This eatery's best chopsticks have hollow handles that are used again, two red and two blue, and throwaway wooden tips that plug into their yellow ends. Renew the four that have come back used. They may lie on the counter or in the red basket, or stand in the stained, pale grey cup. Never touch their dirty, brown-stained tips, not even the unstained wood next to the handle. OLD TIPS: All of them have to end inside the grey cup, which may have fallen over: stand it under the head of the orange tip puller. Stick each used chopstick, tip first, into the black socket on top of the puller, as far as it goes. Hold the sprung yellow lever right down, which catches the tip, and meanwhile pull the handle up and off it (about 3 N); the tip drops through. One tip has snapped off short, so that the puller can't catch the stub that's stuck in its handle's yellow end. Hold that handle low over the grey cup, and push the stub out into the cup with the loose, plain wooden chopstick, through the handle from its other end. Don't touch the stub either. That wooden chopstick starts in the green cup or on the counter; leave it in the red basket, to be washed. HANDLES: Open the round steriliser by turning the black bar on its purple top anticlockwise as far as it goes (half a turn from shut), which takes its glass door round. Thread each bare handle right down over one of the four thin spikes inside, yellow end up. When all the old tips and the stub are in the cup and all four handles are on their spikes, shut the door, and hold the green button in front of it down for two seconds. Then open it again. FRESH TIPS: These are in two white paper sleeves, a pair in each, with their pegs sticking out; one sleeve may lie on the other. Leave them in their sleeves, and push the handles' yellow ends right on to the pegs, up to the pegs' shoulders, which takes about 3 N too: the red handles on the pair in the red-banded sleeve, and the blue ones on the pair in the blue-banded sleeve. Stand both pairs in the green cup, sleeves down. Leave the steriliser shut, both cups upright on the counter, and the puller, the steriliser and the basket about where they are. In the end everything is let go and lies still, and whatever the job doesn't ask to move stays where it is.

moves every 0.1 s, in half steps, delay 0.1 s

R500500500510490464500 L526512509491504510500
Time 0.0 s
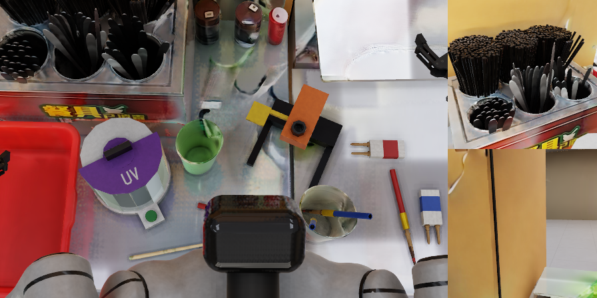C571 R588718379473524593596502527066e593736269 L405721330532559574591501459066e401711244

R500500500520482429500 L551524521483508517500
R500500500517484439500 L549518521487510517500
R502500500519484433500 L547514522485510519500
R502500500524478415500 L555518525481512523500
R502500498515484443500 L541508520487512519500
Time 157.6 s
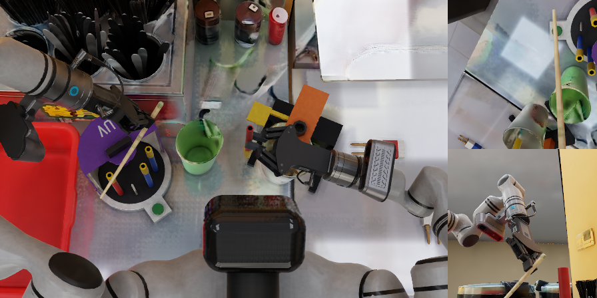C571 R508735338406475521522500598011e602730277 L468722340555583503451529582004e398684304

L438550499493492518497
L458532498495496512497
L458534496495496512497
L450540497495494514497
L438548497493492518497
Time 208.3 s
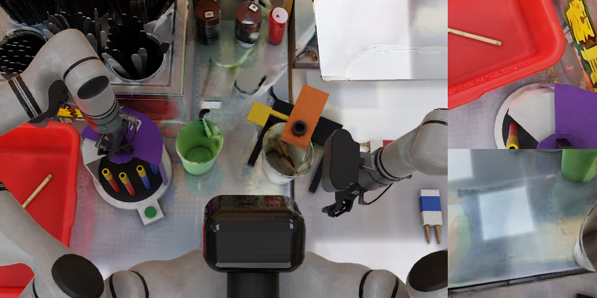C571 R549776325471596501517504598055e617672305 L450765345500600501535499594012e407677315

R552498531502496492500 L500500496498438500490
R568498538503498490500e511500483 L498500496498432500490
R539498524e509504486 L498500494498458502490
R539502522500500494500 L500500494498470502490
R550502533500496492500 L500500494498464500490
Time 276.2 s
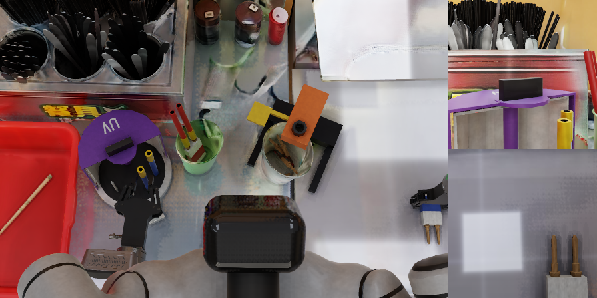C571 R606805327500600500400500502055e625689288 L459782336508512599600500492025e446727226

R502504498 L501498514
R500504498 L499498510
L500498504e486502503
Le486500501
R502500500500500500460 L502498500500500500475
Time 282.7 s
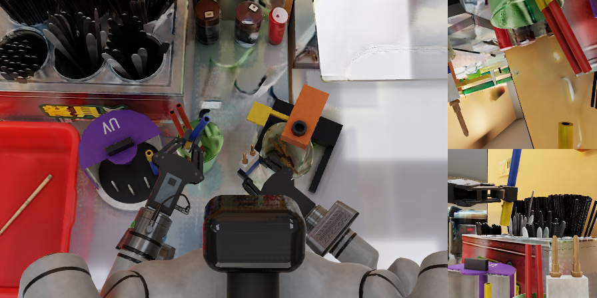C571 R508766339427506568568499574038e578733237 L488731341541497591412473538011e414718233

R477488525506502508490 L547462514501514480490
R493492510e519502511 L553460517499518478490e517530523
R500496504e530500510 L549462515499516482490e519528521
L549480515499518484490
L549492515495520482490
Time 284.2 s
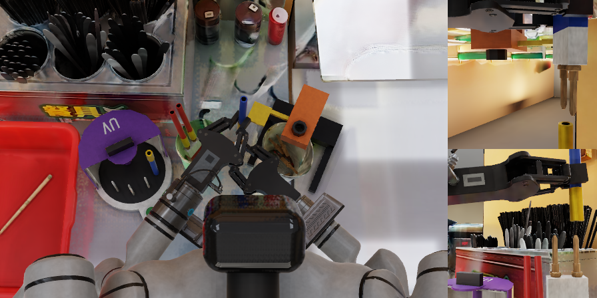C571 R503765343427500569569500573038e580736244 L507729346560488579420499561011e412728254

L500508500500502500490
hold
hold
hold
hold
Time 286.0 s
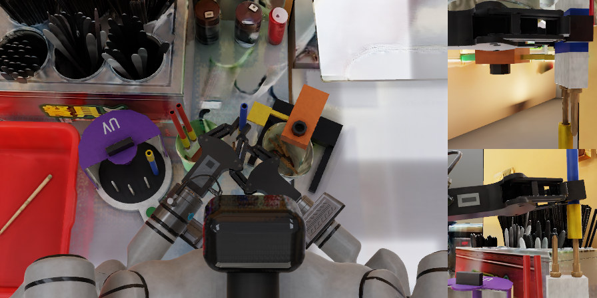C571 R504765343427500569569500573038e581736244 L507734345561488578421499561011e411728256

L502510500e508504492
L500510500
L498510500
L500510500
L502512500
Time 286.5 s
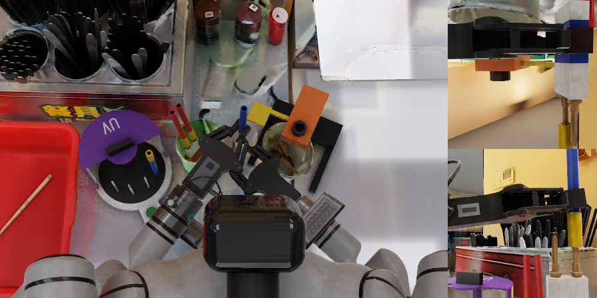C571 R504765343427500569569500573038e581736244 L507736345561487578421499561011e412729256

L502514500
R500496500 L500516500
R500496500 L500518500
R500496500 L500518500e508504492
R500496500 L500518500e509504490
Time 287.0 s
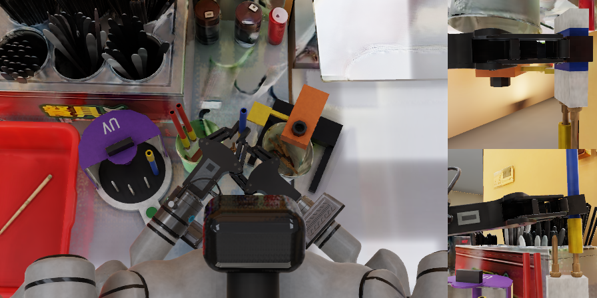C571 R504766343427500569569500573038e581736244 L507738345561487578421499561011e412729257

R500496502 L500518500
L500518502
L500516502
L500512500
L500510500
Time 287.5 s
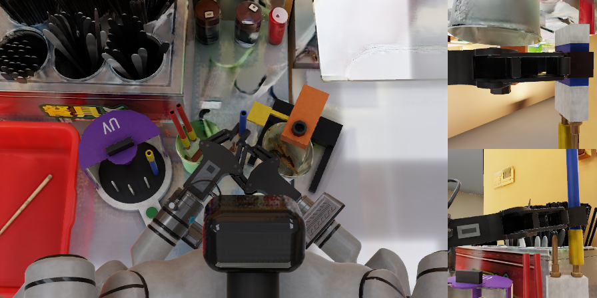C571 R504766343427500569569500573038e581736244 L507740345561486578421499561011e414730257

L500510500
L500510500
L500510500
L500510500
L500510500
L500510500
L500510500496500500515
L500510500496500500515
L500508500498500500513
R500510498
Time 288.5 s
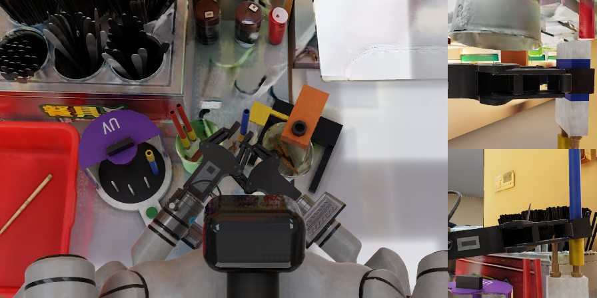C571 R504764343427498568568500573038e581736244 L507742345561488578421500561023e414730257

R502510498
R500508498 L502496500
R500508498 L502496500
R500508498 L481502477504502502500
R500506498 L462506454508504502500
R500508498 L455514450510504507500
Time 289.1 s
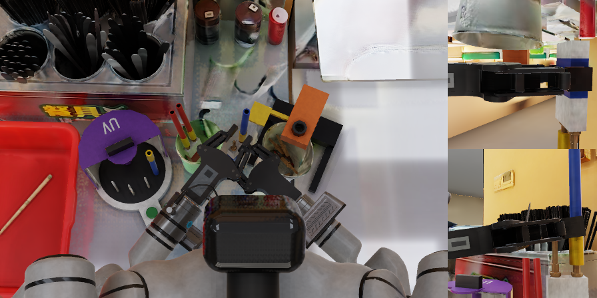C571 R504764343427499569569500573038e581736244 L505742342562486578422499562025e412729257

R500508498 L452526465516502509500
R500508498 L445538479520500509500e498496494
R500506498 L451538485518502509500e508506492
R500506498 L456540496512492507500
R500506498 L458548504508484504500
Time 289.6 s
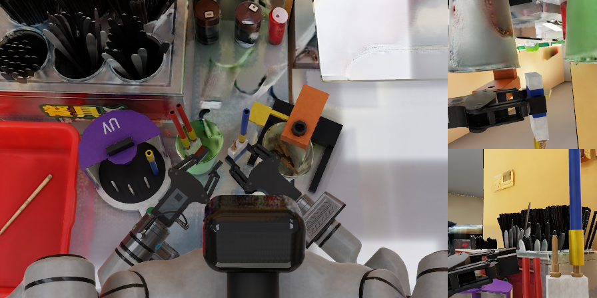C571 R504764343427499569569500573038e581736244 L493751335564481575423486562025e410726256

R500506498 L464548506506482502500
R500506498 L466544504502476502500
R500506498 L464544500496468502500
R500504498 L478526499520470539500e555514447
L492506500544476578500e542506454
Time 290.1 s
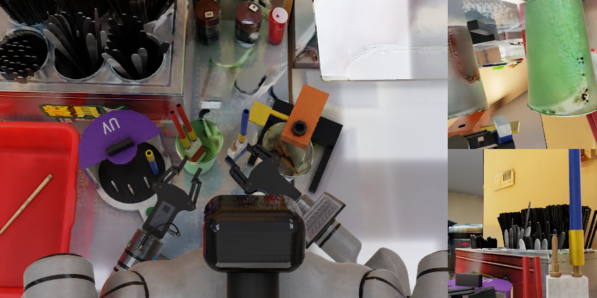C571 R504765343427499569569500573038e581736244 L483763336549483585414475544025e420732250

L500500498549480591500
L502502498549480591500
L502500500551482591500
L502498500549482591500
L500496500549480593500e535502476
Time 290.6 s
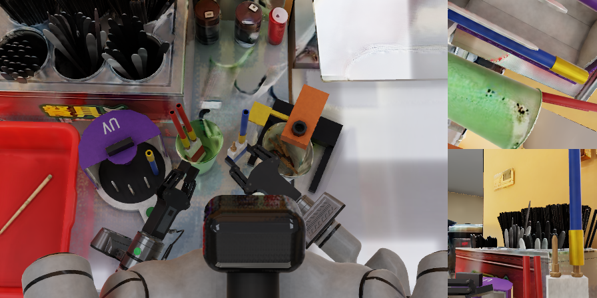C571 R504765343427500569569500573038e581736244 L483764336548483586471404496025e429733242

L500500500549480593500
L502500500551482591500
L502498500551482591500
L502496500551482591500
L500498500551480591500
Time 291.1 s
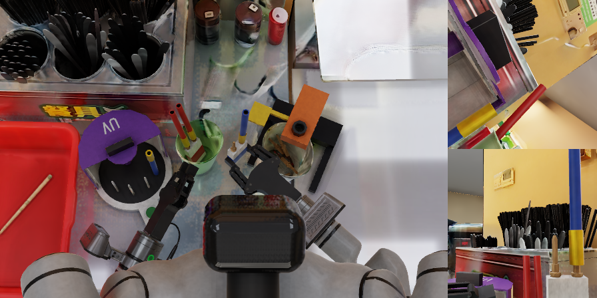C571 R504765343427500569569500573038e581736244 L483764336548483586548423458025e435733238

L500498500551480593500
L502498500549480593500
L486510495521476553500
L470526490495470514500
L459530486486466505500
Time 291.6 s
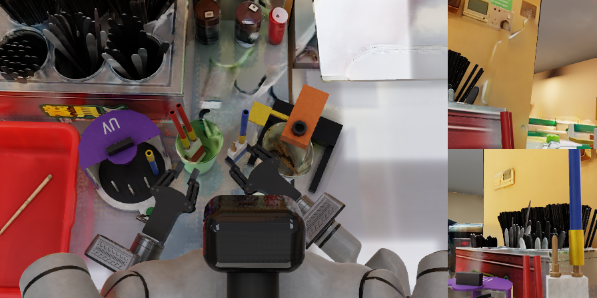C571 R504765343427500569569500573038e581736244 L480766335539486591590487459025e444732233

L455522484486464505500
L445516481484466509500e533462452
L439514481481468511500e523456451
L437524487479470515500
L448530495481474515500
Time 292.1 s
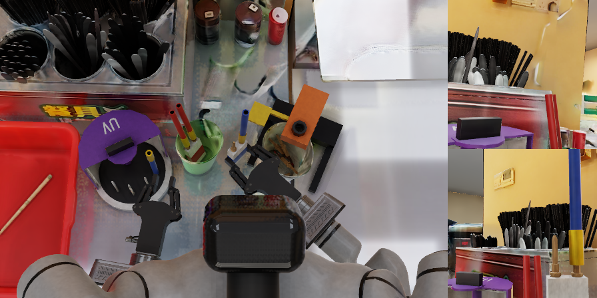C571 R504765343427500569569500573038e581736244 L469770331515500599598491485025e453725224

L468520502488484509500
L486518509494490506500
L493522514496494506500e491512510
L495522516496494504500e483516511
L495518514
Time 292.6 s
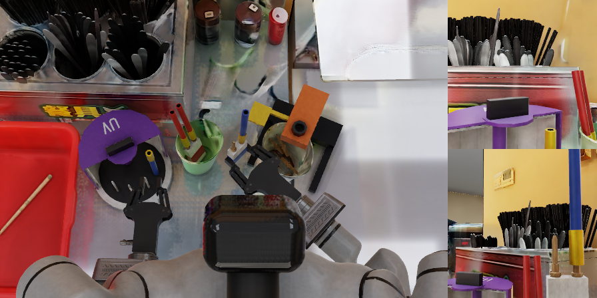C571 R504765343427500569569500573038e581736244 L463776333503510599600498497025e458723223

L497516510498498502500
L495510510
L496508508500496502500
L496508508
L498506508498498502500e482508505
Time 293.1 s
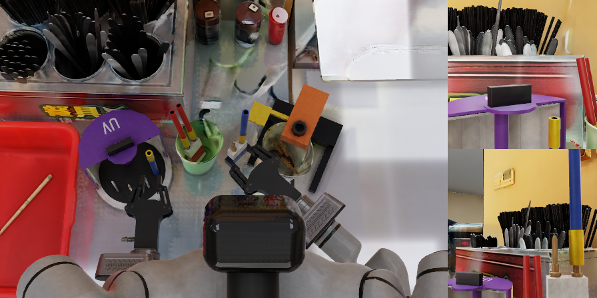C571 R504765343427500569569500573038e581736244 L463780335501512599600499499025e457725225

L496506508e476508505
L498506504500498500500
L498504502
L498498504e492502502
L496496502e490500499
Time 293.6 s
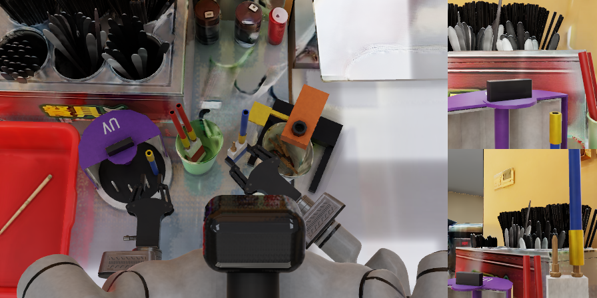C571 R504765343427500569569500573038e581736244 L463781336500512599600500500025e455727226

hold
hold
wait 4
L499500518
L500500536
L502498546
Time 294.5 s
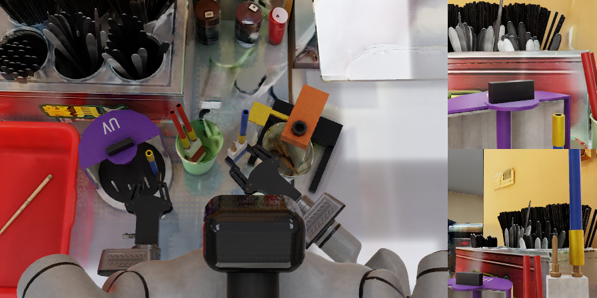C571 R504765343427500569569500573038e581736244 L462781339499512599600500501025e454728227

L502498546
L501498528e485512513
L501498512e486504505
L500502502498502500474
L500502500498502500474
